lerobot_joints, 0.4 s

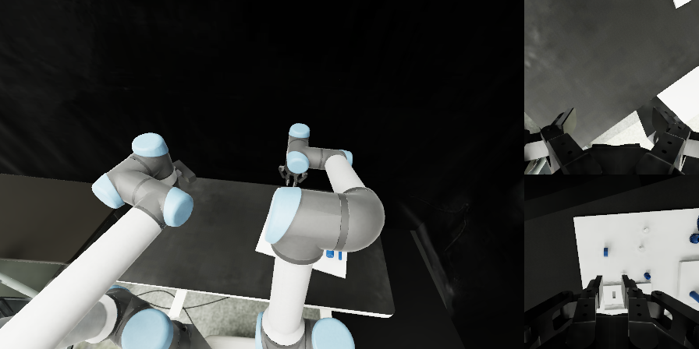R joints -185 -71 93 -112 -90 14, 615 -174 172, 1 -1 -100, -33 -94 0, 22. L joints -204 -117 115 -90 -89 18, 336 246 307, 3 0 -100, -68 -74 -2, 85. Camera -127 -43 964, 70 1 -71, 3 -100 3
{"right_j1.pos": -185.3, "right_j2.pos": -70.7, "right_j3.pos": 92.7, "right_j4.pos": -112.4, "right_j5.pos": -90.2, "right_j6.pos": 13.7, "right_grip.pos": 26, "left_j1.pos": -204.5, "left_j2.pos": -116.6, "left_j3.pos": 115.5, "left_j4.pos": -89.9, "left_j5.pos": -89.2, "left_j6.pos": 17.9, "left_grip.pos": 100}

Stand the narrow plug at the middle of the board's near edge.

{"right_j1.pos": -184.6, "right_j2.pos": -62.3, "right_j3.pos": 95.6, "right_j4.pos": -123.4, "right_j5.pos": -90.2, "right_j6.pos": 13.9, "right_grip.pos": 26, "left_j1.pos": -204.5, "left_j2.pos": -116.6, "left_j3.pos": 115.5, "left_j4.pos": -90.0, "left_j5.pos": -89.2, "left_j6.pos": 17.9, "left_grip.pos": 100}
